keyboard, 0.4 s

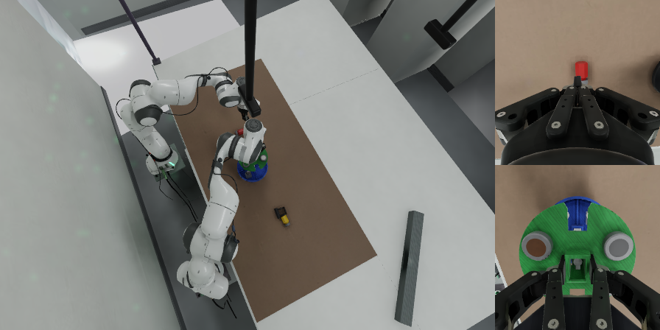R 29 1165 431, 0 100 -1, 94 0 35, 33. L -21 1277 723, 0 100 -1, 31 0 -95, 0. Camera 1453, 0 95 31, 100 0 0

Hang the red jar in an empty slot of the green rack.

R> a1 f12 x33 L> x1
